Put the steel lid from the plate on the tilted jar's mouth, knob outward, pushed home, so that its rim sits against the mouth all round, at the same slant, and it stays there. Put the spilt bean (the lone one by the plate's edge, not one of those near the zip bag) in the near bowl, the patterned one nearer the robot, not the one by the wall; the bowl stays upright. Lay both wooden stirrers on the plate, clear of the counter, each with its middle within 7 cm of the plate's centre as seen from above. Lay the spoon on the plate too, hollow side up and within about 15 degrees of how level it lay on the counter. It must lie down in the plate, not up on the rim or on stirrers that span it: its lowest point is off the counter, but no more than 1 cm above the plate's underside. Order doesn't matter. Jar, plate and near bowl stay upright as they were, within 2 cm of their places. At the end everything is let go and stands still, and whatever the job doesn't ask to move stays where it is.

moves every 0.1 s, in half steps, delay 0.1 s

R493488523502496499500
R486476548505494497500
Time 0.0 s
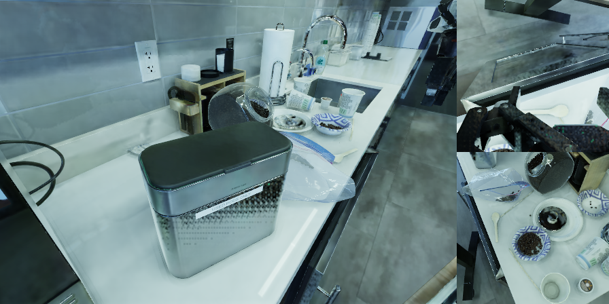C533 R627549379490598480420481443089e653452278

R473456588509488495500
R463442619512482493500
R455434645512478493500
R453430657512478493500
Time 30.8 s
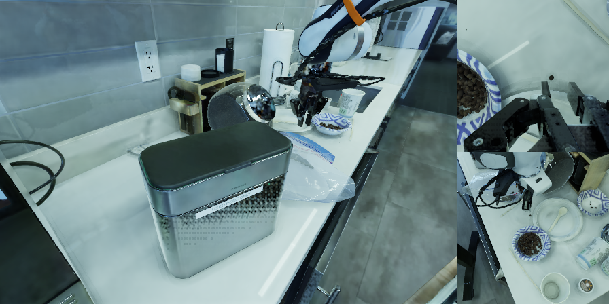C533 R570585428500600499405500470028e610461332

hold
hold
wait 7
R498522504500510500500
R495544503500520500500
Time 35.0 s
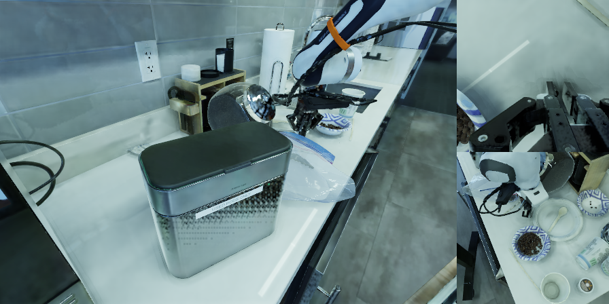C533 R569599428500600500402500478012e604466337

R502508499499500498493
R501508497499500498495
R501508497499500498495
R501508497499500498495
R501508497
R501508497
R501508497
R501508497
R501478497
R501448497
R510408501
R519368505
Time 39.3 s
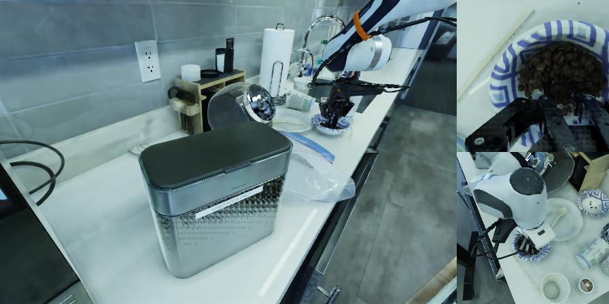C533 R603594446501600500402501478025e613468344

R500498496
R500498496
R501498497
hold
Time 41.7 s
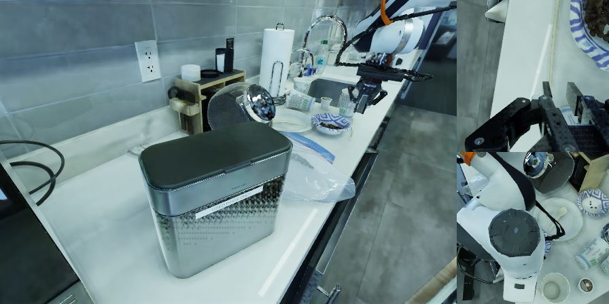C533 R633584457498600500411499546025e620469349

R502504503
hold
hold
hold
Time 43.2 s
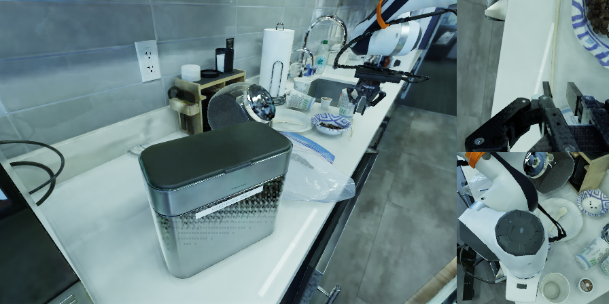C533 R633586457500600499412501547025e619471350

R498568504
R500558507
R502542508
R503530510
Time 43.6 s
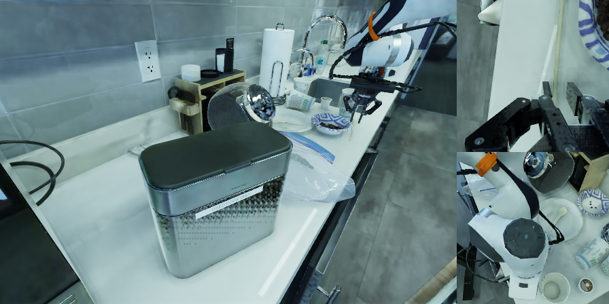C533 R632595456501600497412502547025e617474353

R503520510506500503500
R503516510505500504500
R502516508505498504500
R501516506
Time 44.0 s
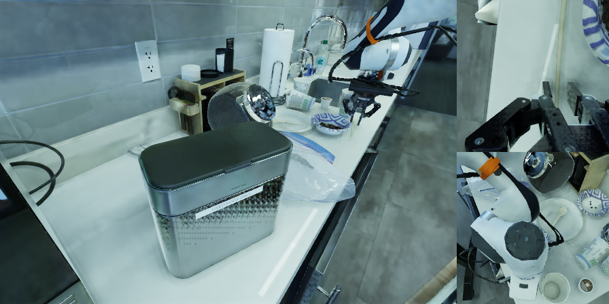C533 R633597456501600498412502548025e616475354

R501516509505498504500
R501516509505498504500
R502518508504498502500
R502518508505498501500
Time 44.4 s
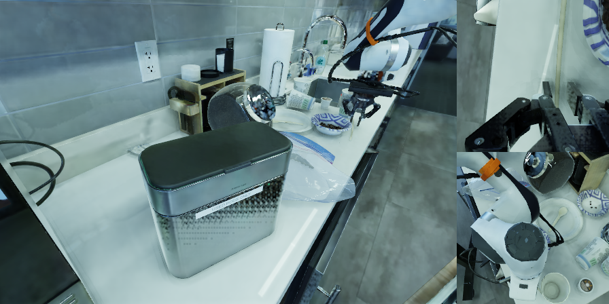C533 R633598456501600497412502548025e616475354

R502516508505498501500
R502514508505498504500
R501512506505498504500
R502510508505498504500
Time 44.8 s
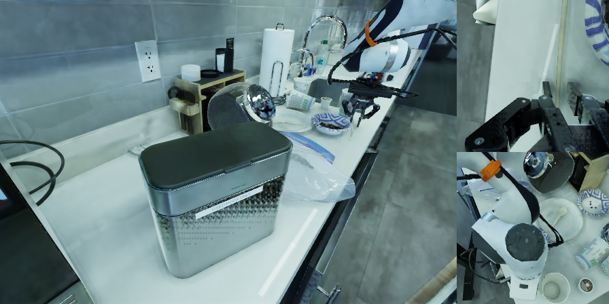C533 R633599456501600498412502548025e616475354

R502510508505498504500
R503508505
R501506502
R500504500
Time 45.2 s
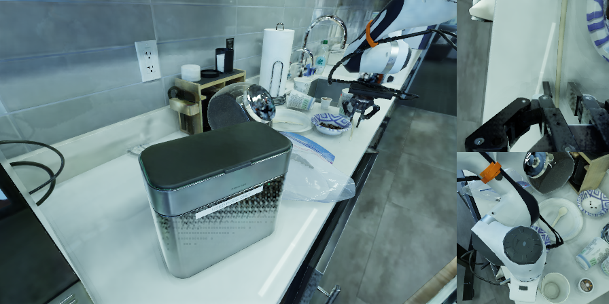C533 R633599458500600499412500548025e617476355

R499504498
R498504497
R498504497
R498504497
R498504497
R498504497
R498504497
R498504497
R498504497500500500475
R498504497500500500475
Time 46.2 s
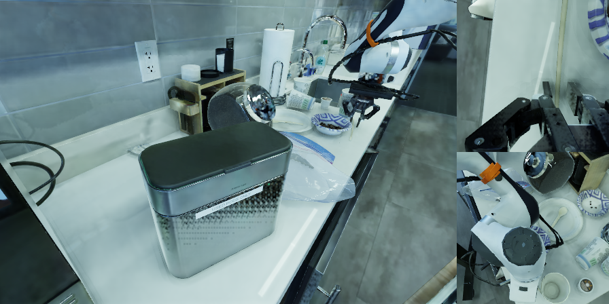C533 R633599458500600500412500547024e617476355

R499500494500500500477
R499502494499500498487
R496500493
R496500493
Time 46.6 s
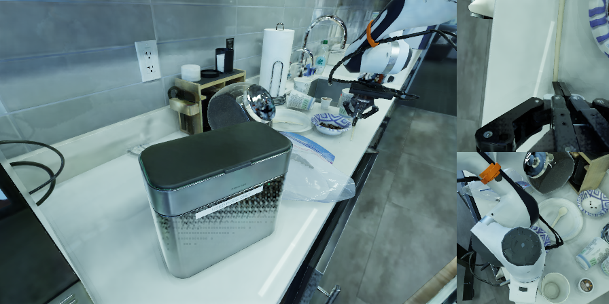C533 R633599458500600500412500547004e617475355

R496500493
R496500493
R496500493
R496500493
R496500493
R509480483
R522460471
R519428454
R513396444
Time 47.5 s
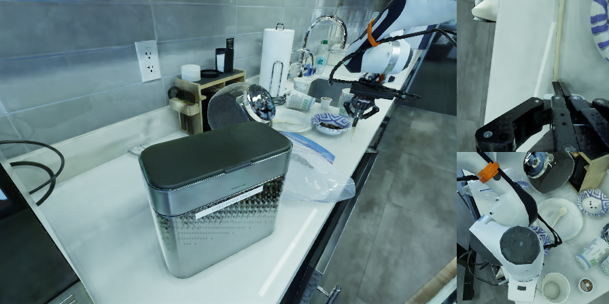C533 R634599456500600500412500547004e618474353

R473378437501498502497
R436374431
R388404440498494504497
R358436456497490502497
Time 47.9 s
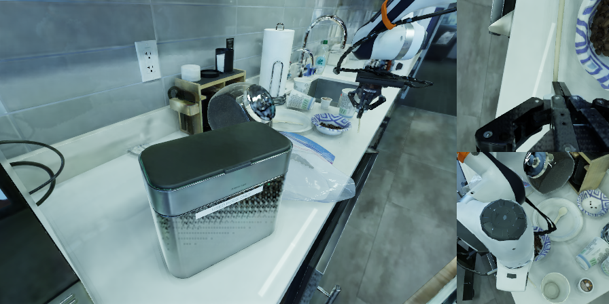C533 R629585450500600501410500544004e619465344

R343464481497484499497
R340482501496480498497
R346488530497476495497
R354490555499474494497
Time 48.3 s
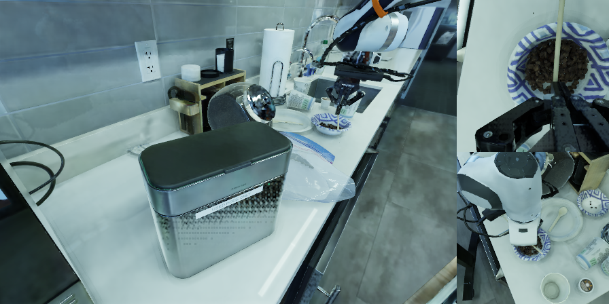C533 R602580445497600501406497534004e616462338

R358494583499472494497
R360500598498468492497
R359504608498464492497
R357508616499462494497
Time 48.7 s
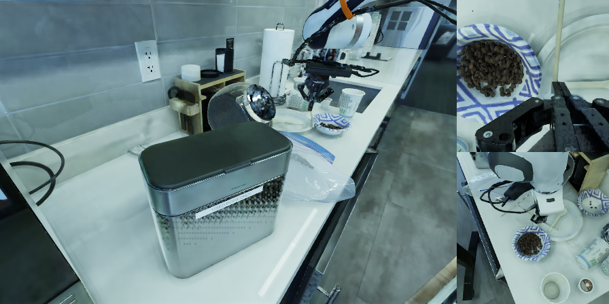C533 R578579451498600501402498519004e608469343

R378528608498466497497
R399550601498470497497
R440562577496480498497
R471566557496488498497
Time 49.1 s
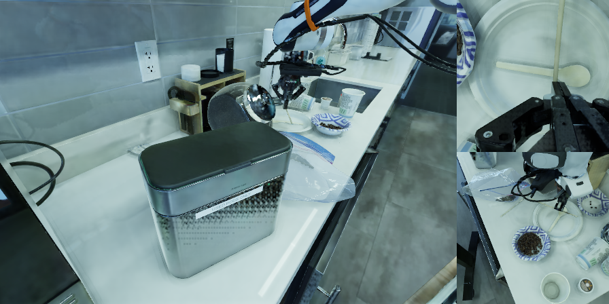C533 R558584462500600501400500502004e599483352

R491550540497494499497
R497532530
R498510524
R497496523
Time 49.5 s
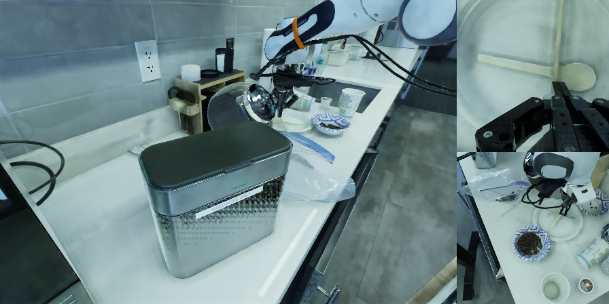C533 R556593465502600500400502499004e597493357

R498494520
R499494519
R498494517
R498494517
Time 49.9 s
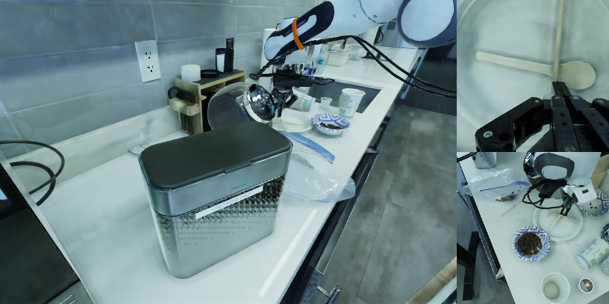C533 R556593466501600500400501499004e597494358

R499494514
R499494510
R497494506
R497494502
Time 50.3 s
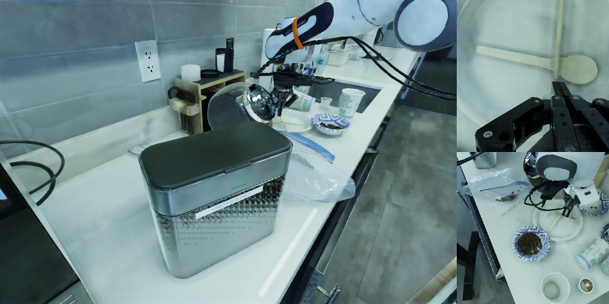C533 R556593468500600500400500499004e597495359

R497496499
hold
hold
hold
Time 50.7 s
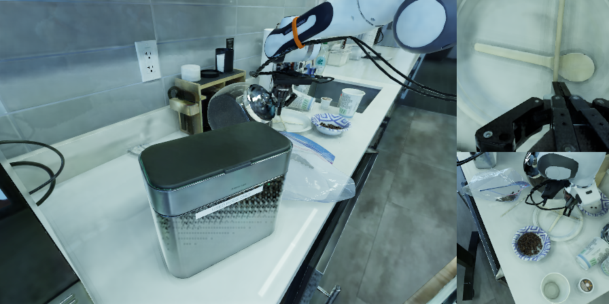C533 R556593468500600500400500498004e597496359

hold
R502500499500502500522
R502500499500502500522
R502500499500502500520
R502500499500502500511
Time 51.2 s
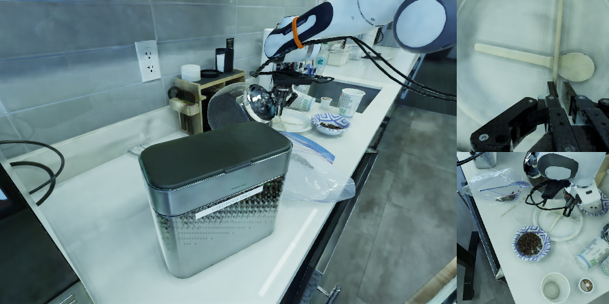C533 R556593468500600500400500498018e597496359

hold
hold
hold
hold
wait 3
